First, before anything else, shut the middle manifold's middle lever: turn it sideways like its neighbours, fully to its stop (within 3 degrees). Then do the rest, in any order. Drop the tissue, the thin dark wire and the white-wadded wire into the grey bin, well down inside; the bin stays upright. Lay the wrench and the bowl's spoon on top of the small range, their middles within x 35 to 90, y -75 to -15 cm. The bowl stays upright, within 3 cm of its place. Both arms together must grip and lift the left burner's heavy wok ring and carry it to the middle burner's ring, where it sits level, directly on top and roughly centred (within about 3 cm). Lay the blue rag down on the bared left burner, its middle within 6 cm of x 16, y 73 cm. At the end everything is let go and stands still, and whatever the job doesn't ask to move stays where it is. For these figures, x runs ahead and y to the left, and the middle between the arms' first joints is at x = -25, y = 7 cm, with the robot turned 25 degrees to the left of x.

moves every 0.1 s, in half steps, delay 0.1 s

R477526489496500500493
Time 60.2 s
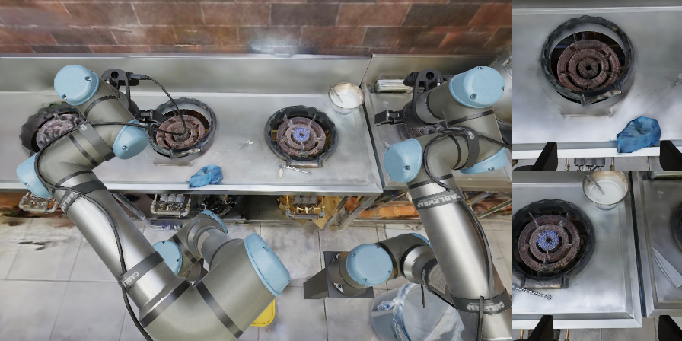C561 R602658378501589546600500497088 L415661382501589546600500497087

R453550481492500501493
R422586467486500501481
R409600462482500501488
R399612456480500499477
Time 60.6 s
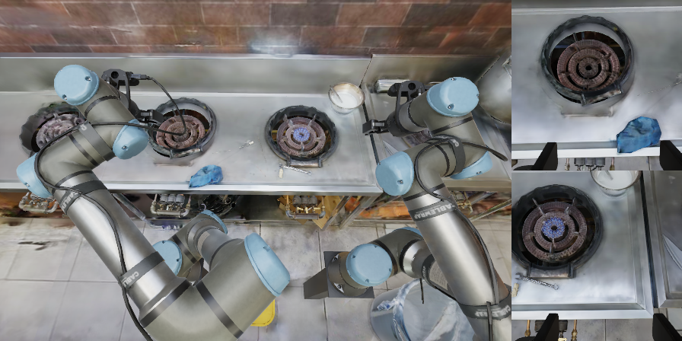C561 R592669375501591541600500497074 L415661382501589546600500497087

R399612456480500499488
R397612456482500499477
R399612456482500501488
R399612456480500501476
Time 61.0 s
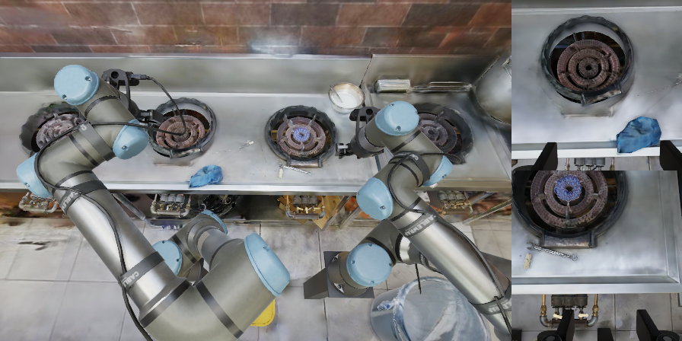C561 R574689367501596530600500497051 L415661382501589546600500497087

R401614458480500501487
R407622456478500499473
R413626455478500501486
R431634456480500501480
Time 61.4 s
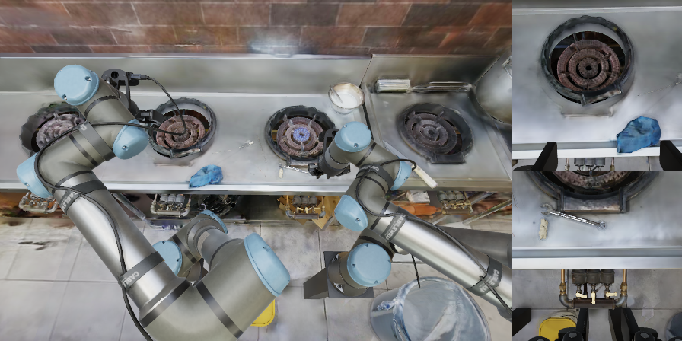C561 R554713358500599515600500498017 L415661382501589546600500497087

R443640457482500501493
R469644460484500499487
R484646463484500499492
R498620470488500499490
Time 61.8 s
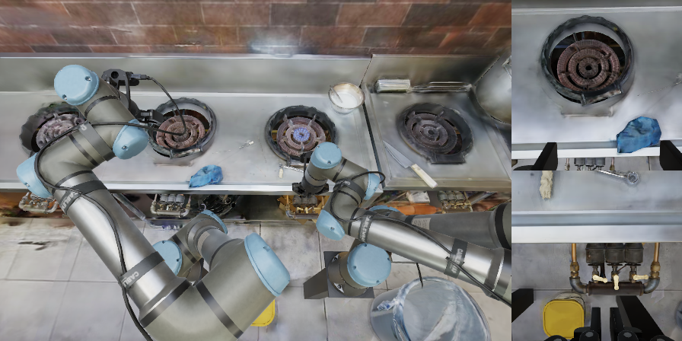C561 R547736351500600506600500498008 L415661382501589546600500497087

R498594476490500501500
R499546488
R500522494
hold
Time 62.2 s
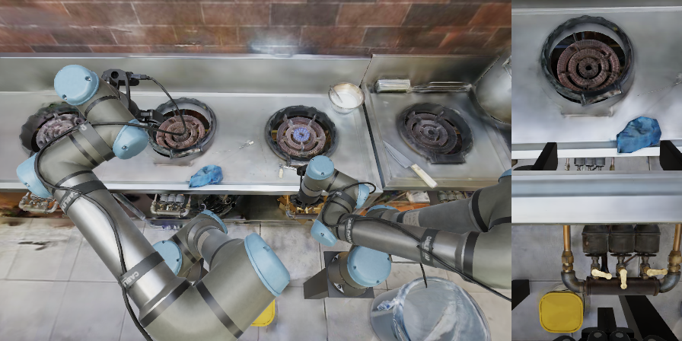C561 R547751347500600500600500498001 L415661382501589546600500497087

hold
R506532498
R510564497
R514582495
R510574495
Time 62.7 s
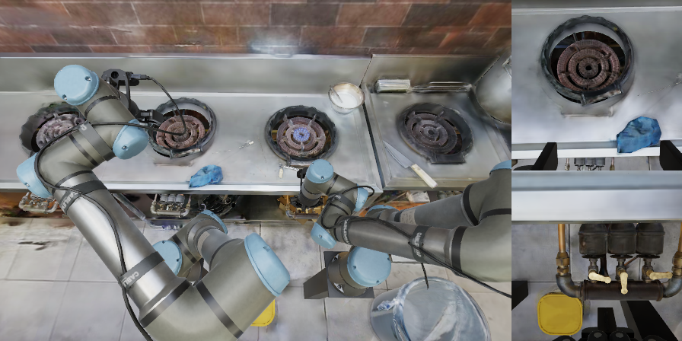C561 R548758347500600500600500498001 L415661382501589546600500497087

R506556496
R504546498
R502530500
R502522500
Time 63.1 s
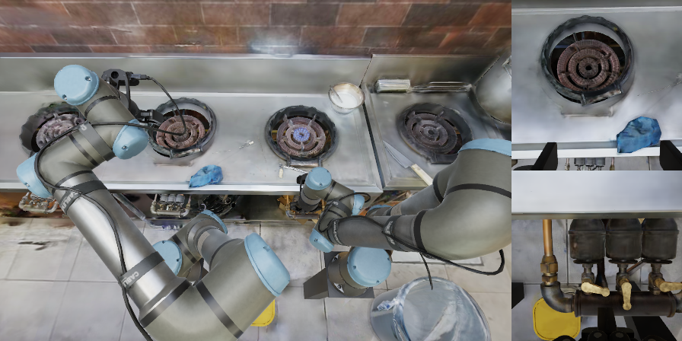C561 R549768347500600500600500498001 L415661382501589546600500497087

R508510501
R516508503
R522504505
R524502504
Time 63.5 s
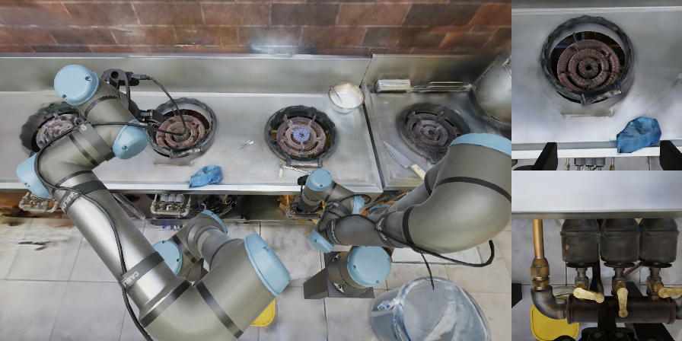C561 R550770347500600500600500498001 L415661382501589546600500497087

R526500504
R526500504
R526500504
R526500502
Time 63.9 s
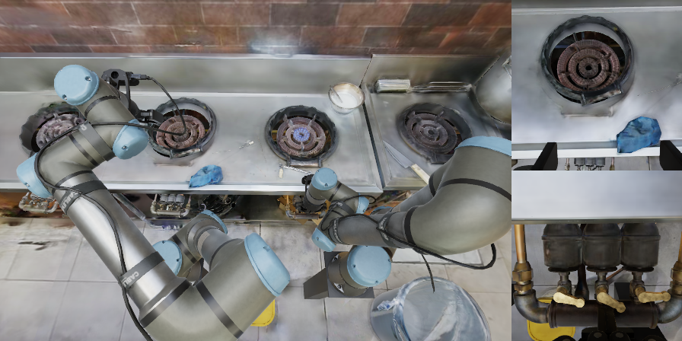C561 R555770348500600500600500498001 L415661382501589546600500497087

R518500501
R508500501
hold
hold
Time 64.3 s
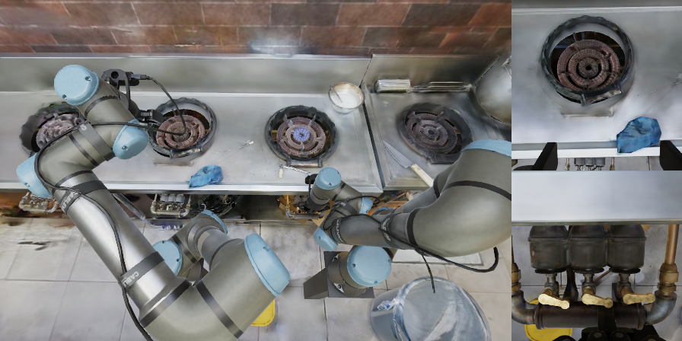C561 R557770348500600500600500498001 L415661382501589546600500497087

R500500502
R500500504
R500500506
R500500506
R500500506
R500500506
R498500506
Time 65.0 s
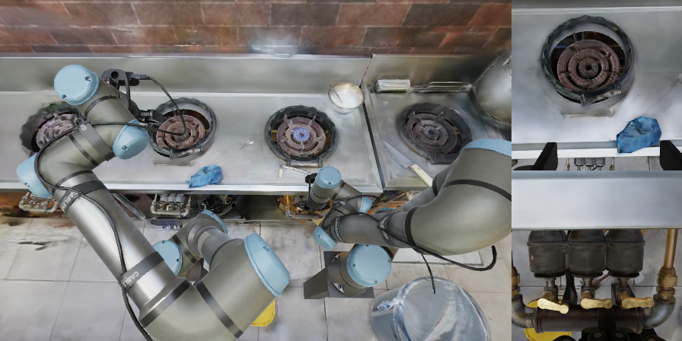C561 R558770349500600500600500498001 L415661382501589546600500497087

R498500506
R500500500
hold
R500500498
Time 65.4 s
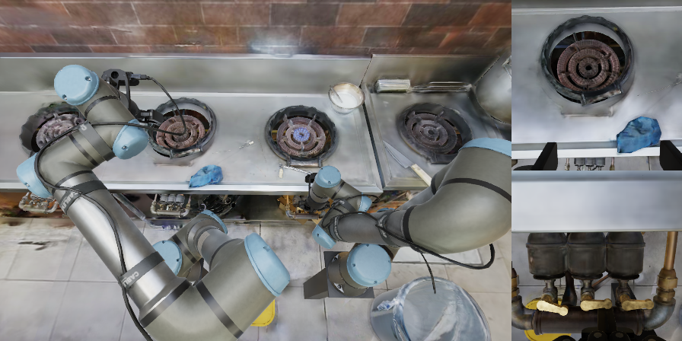C561 R558771349500600500600500498001 L415661382501589546600500497087

hold
hold
hold
hold
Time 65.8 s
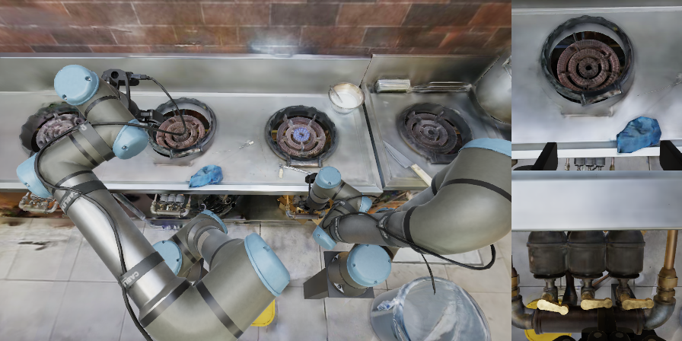C561 R558771349500600500600500498001 L415661382501589546600500497087

R500474496
R497448492
R477416519
R461408547
R438418590500496500500
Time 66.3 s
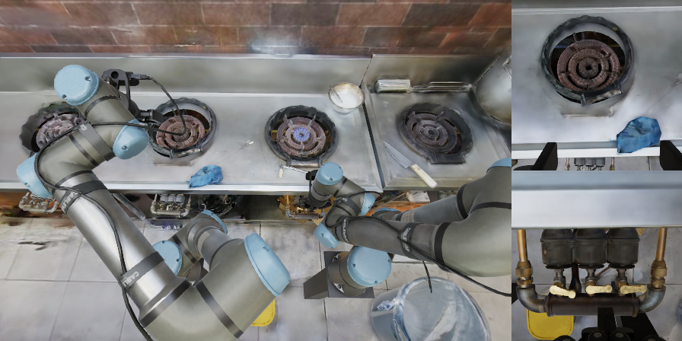C561 R556761350500600500600500498001 L415661382501589546600500497087

R429440607500490500500
R418460623498488500514
R418466623500488500505
R418472625500490500507
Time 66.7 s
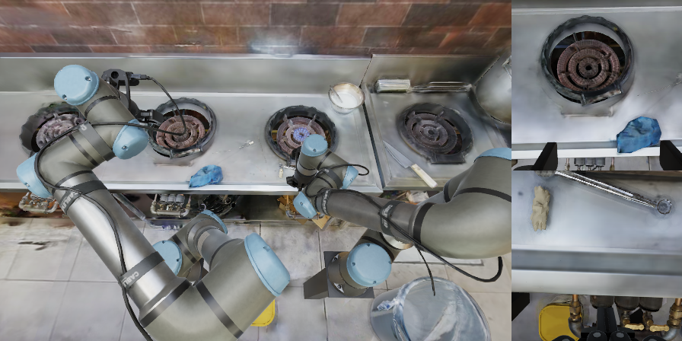C561 R542750370500600500600500503008 L415661382501589546600500497087

R418474625500490500495
R418474625498490500500
R416474626500490500500
R416478626500490500505
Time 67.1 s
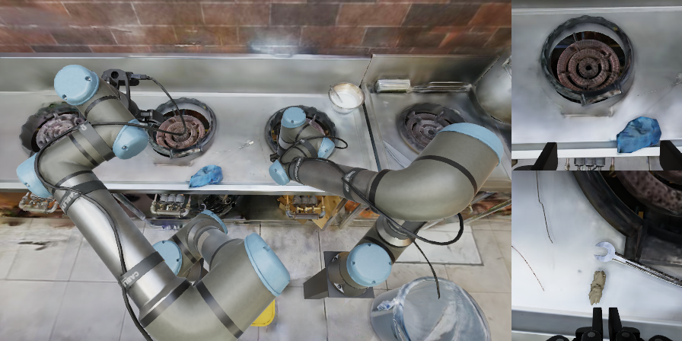C561 R527745393500600500600500509009 L415661382501589546600500497087

R418482627500488498505
R420496623500490498506
R421508621500494500500
R443534586
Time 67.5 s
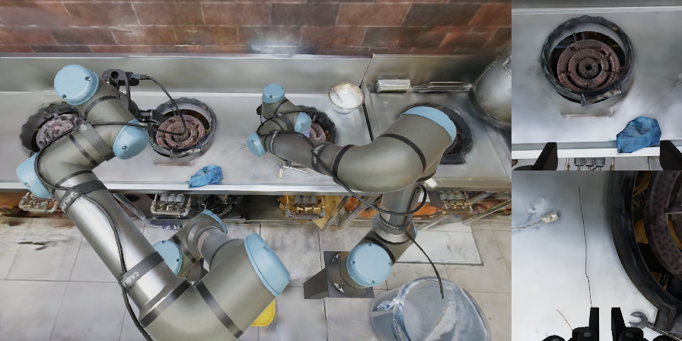C561 R512742416500600500599500516014 L415661382501589546600500497087

R465552554
R489542517
R495518508
hold
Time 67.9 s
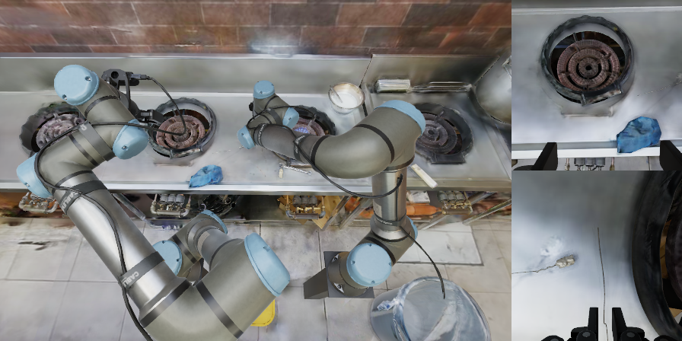C561 R506749425500600500599500516015 L415661382501589546600500497087

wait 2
R502520494
R503540490
R503550490
R502542494
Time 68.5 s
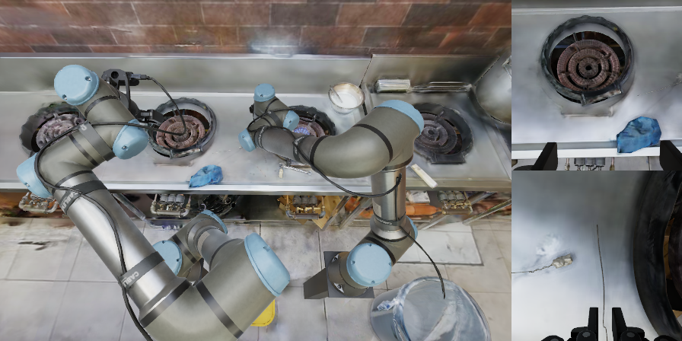C561 R506753424500600500599500516015 L415661382501589546600500497087

R500536496
R500534498
R500522498
R500510498
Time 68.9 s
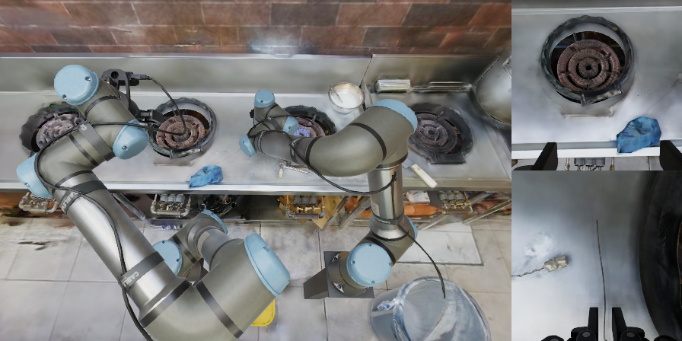C561 R506759424500600500599500516015 L415661382501589546600500497087

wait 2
R500504500
R500506500
R500506500
R500506500
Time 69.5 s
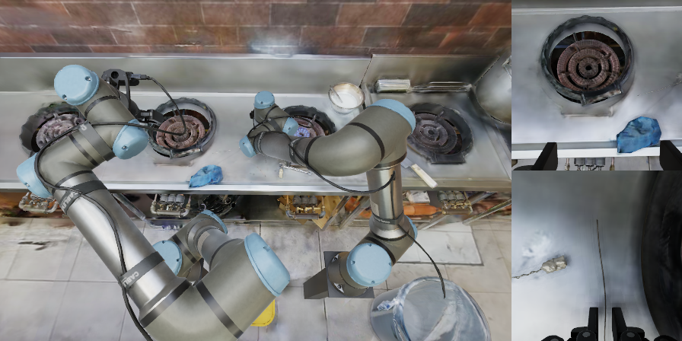C561 R506760424500600500599500516015 L415661382501589546600500497087

R500506500
R500506500
R500506500
R502506498
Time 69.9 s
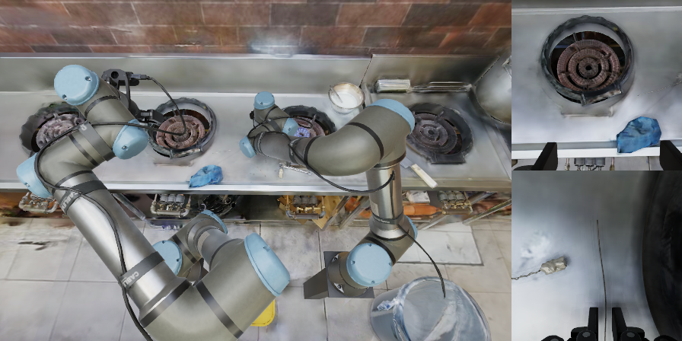C561 R506761424500600500599500516015 L415661382501589546600500497087

R502506498
R502506498
R500506500
R500506500
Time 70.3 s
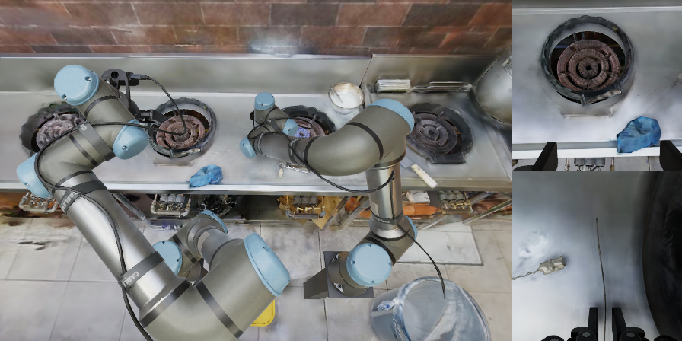C561 R507762423500600500599500516015 L415661382501589546600500497087

R500506500
R500506500
R500506500
R500506500
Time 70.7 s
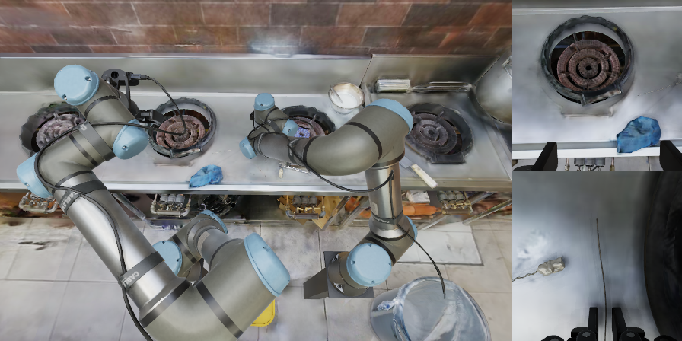C561 R506763424500600500599500516015 L415661382501589546600500497087

R500500500
hold
R500498500
hold
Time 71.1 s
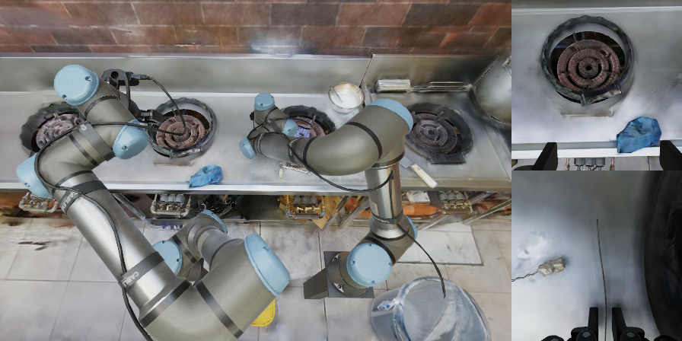C561 R506763423500600500599500516015 L415661382501589546600500497087

R500498500500500500486
R500500500500500500486
R500500500500500500486
hold
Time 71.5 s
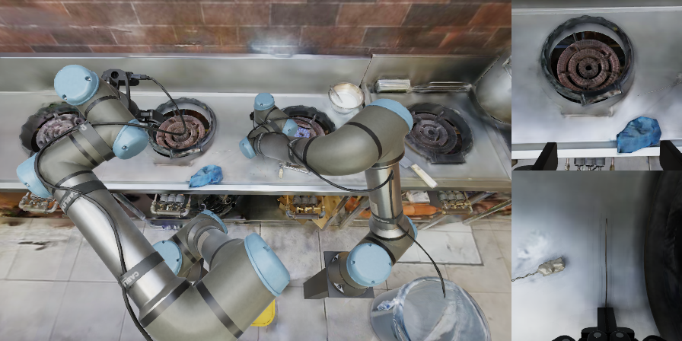C561 R506762423500600500599500516001 L415661382501589546600500497087

hold
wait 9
R500464500
R502428500
R502408500
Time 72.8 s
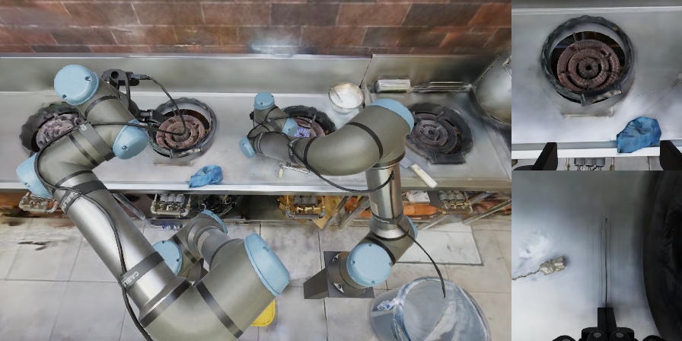C561 R506757423500600500599500516001 L415661382501589546600500497087

R502416500
R502450500
R500476500
hold
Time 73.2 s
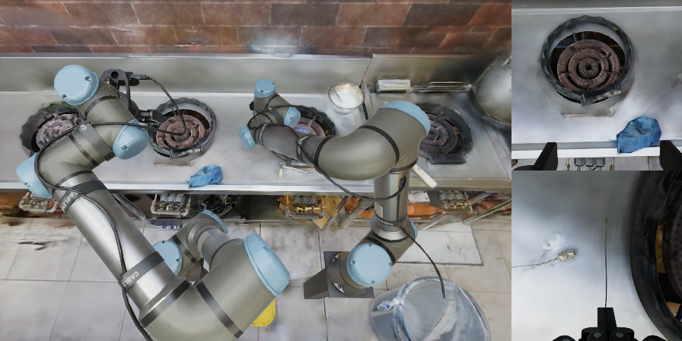C561 R506746423500600500599500516001 L415661382501589546600500497087

hold
R532484492
R563470486
R608466459
R624476440
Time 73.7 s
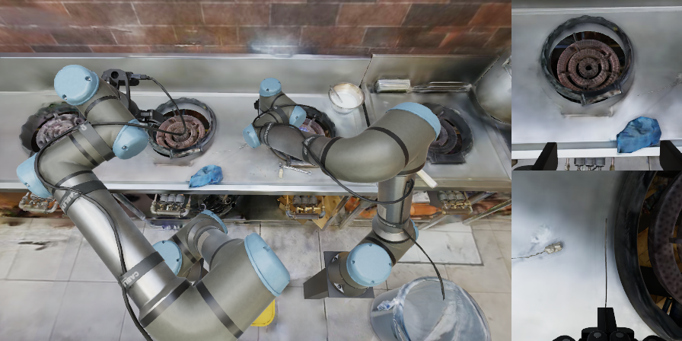C561 R513743422500600500599500516001 L415661382501589546600500497087

R635486421
R633490419502502500499
R633496415
R633498413
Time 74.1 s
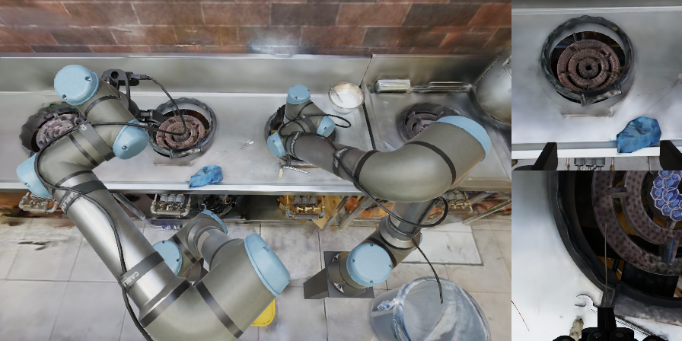C561 R537740408500600500599500516001 L415661382501589546600500497087

R631500412500502500499
R629498412
R631500410
R629502412
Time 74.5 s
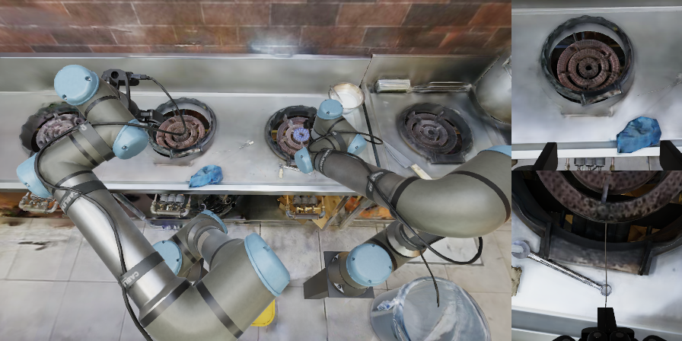C561 R561740392500600500599500514001 L415661382501589546600500497087

R631504410500502500499
R629504410
R630506408
R630508408500502500499
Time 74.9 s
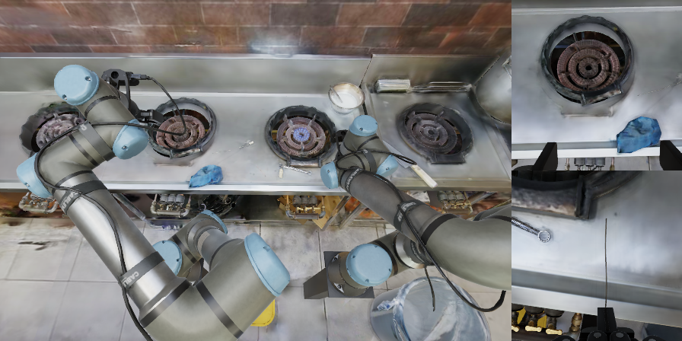C561 R584740376499600501599500513001 L415661382501589546600500497087

R628510408
R628510408500504500499
R626512406
R628512406
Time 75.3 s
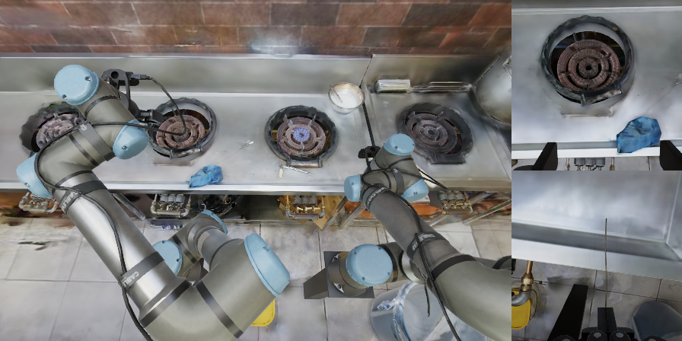C561 R608742359499600501599501512001 L415661382501589546600500497087

R626514406
R628514406498502500499
R626516406
R624518404498504500499
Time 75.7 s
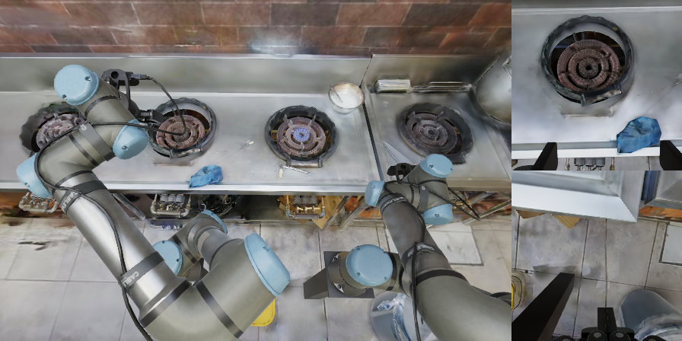C561 R631744342499600501599501511001 L415661382501589546600500497087

R620522402
R618526398
R611534393500502498499
R607538391
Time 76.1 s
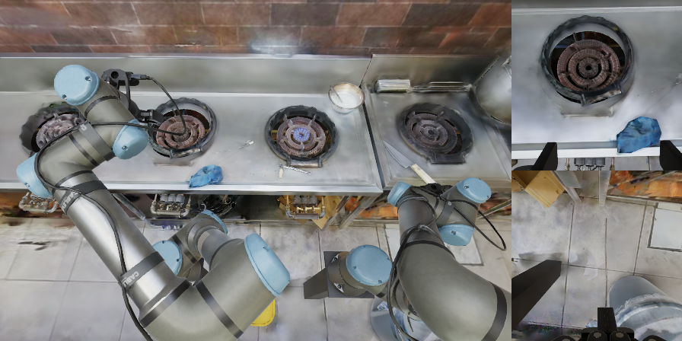C561 R653748324499600500600501509001 L415661382501589546600500497087

R601544387
R599546386
R591554382
R587558380500502500499
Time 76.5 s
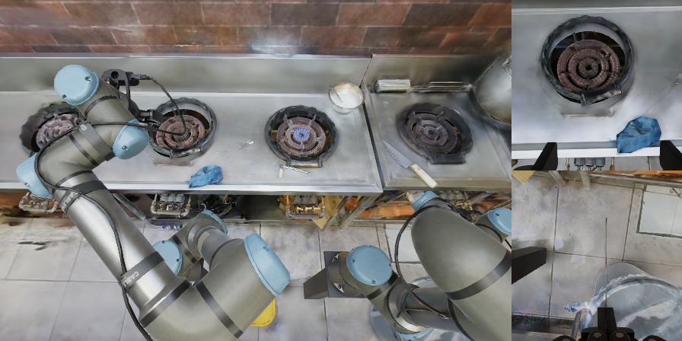C561 R673757301500600500600500509001 L415661382501589546600500497087

R581562379
R579564379
R574566377
R574568377500502500499
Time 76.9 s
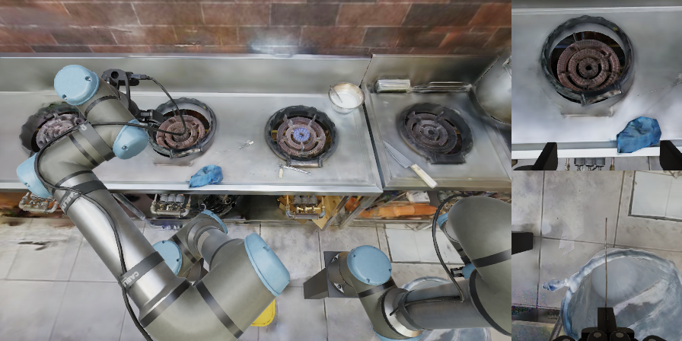C561 R686767282500600500600500508001 L415661382501589546600500497087

R573566379
R573564383
R558552404
R545542425
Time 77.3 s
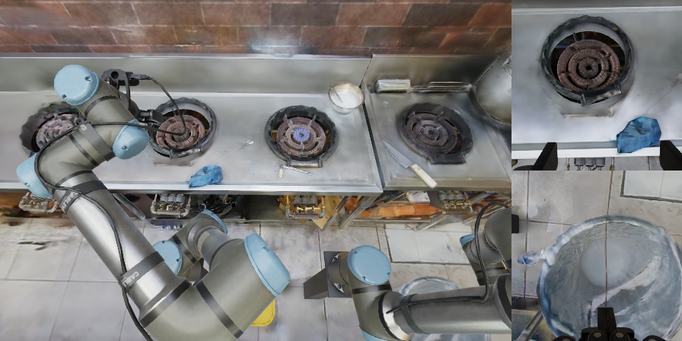C561 R700779261500600501600500507001 L415661382501589546600500497087

R522522461
R509510483
hold
hold
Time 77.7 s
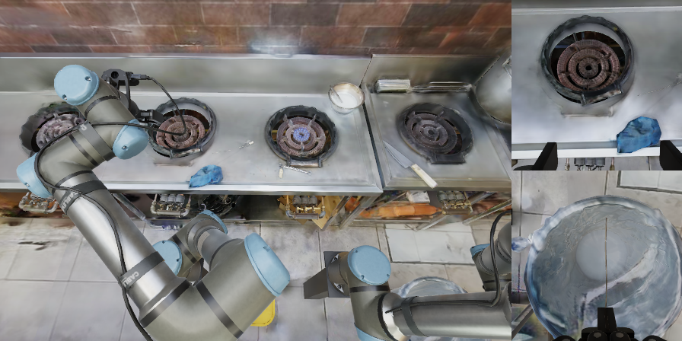C561 R704782254500600501600500507001 L415661382501589546600500497087

R500500500500502502530
R500500500500502502530
R500500500500502500529
R498500500500500500516
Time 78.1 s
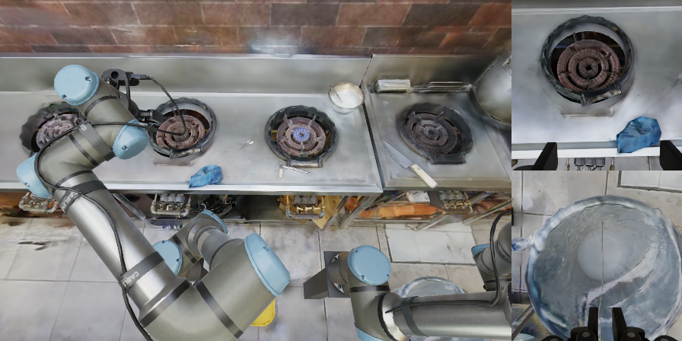C561 R704782254500600501600500506028 L415661382501589546600500497087

hold
hold
hold
hold
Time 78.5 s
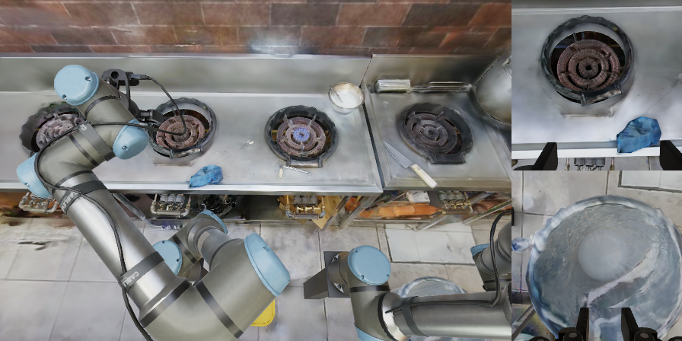C561 R704782254499600501600501506031 L415661382501589546600500497087

hold
hold
hold
hold
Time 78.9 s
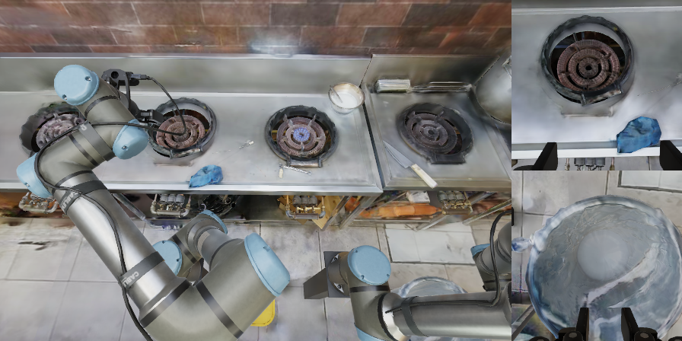C561 R704782254499600501600501506031 L415661382501589546600500497087

hold
hold
R484486527
R465470556500504500500
R438450594500506500500
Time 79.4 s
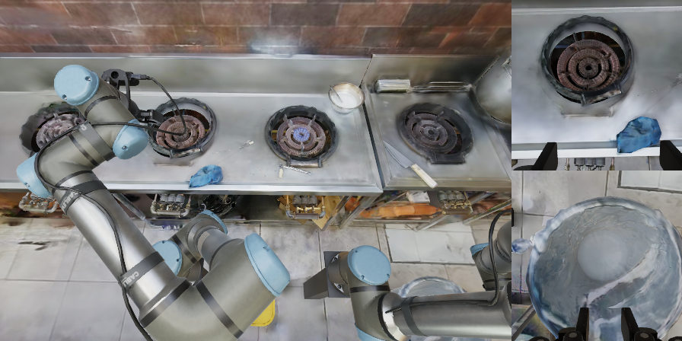C561 R702781256500600501600500506031 L415661382501589546600500497087

R427440611500508500500
R420434623500506500500
R422436623500508500500
R422436623500508500500
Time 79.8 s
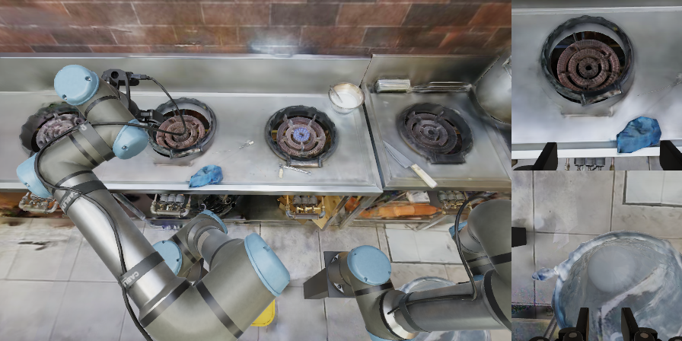C561 R690770276500600500600500501031 L415661382501589546600500497087

R420436623500508500500
R416438622500506500500
R411442620500506500500
R405448618500508500500
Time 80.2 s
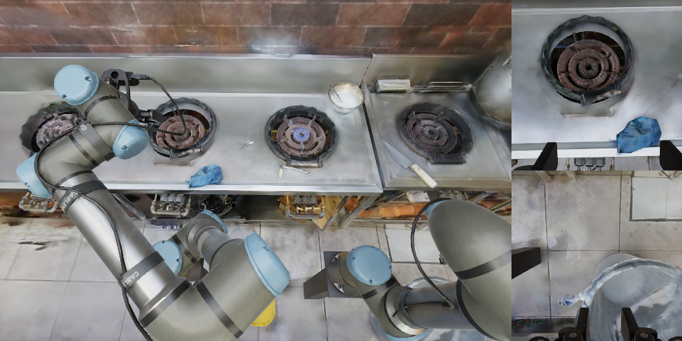C561 R675758299500600500600500497031 L415661382501589546600500497087

R401452616500508502500
R395458613500514502500
R391462609500520500500
R384468606500526500500
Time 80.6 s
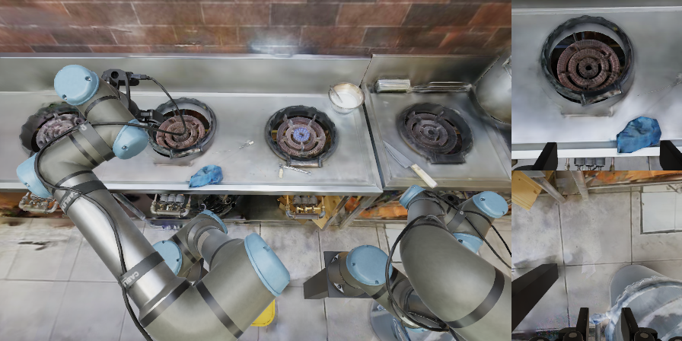C561 R657749320500600501599500490031 L415661382501589546600500497087

R380474602500526500500
R376480598498526502500
R372484594498524500500
R372486592498526500500
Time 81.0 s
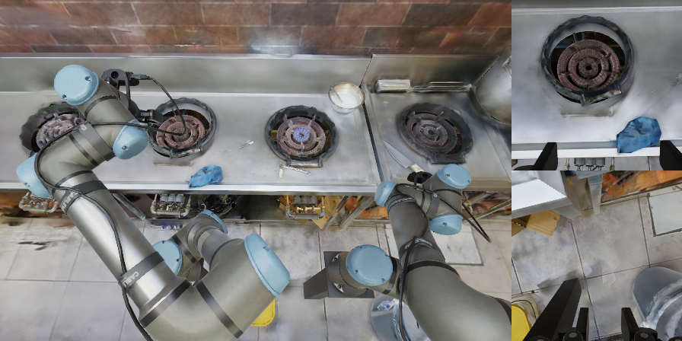C561 R635744339500600500596500473031 L415661382501589546600500497087

R372486594500524500500
R372490592500526500500
R370490592500524500500
R370492592500526500500
